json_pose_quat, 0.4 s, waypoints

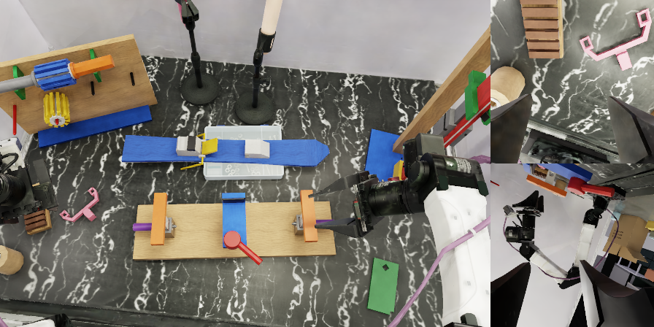R 276 -168 242, 2 77 -64, -88 -29 -37, 51. L 251 419 123, 25 16 -95, 44 -90 -3, 77. Camera 57 -41 893, 41 3 -91, 10 -100 1
{"right": {"position": [0.276, -0.168, 0.242], "rotation": [0.370, -0.774, 0.468, 0.212], "gripper": 0.051}, "left": {"position": [0.251, 0.419, 0.123], "rotation": [0.050, -0.964, -0.219, -0.143], "gripper": 0.077}}

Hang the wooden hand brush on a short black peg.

{"right": {"position": [0.275, -0.168, 0.242], "rotation": [0.369, -0.774, 0.469, 0.213]}, "left": {"position": [0.267, 0.465, 0.094], "rotation": [0.037, -0.963, -0.211, -0.166], "gripper": 0.078}}
